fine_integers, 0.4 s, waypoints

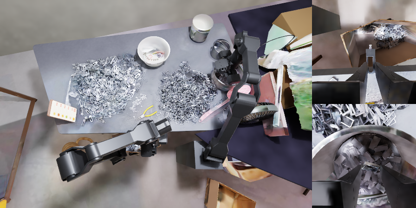R 429 -328 79, -3 1 -100, 99 16 -3, 23. L 75 87 46, 1 2 -100, 0 100 2, 9. Camera -1 49 860, 30 0 -95, 1 -100 1
42907,-32797,7945,-20149,-23764,189,2296,7521,8664,4559,-44,31359,319,888

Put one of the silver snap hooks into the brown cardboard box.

42910,-32770,4952,-20063,-23877,153,0,6579,8615,-4278,418,31242,312,0
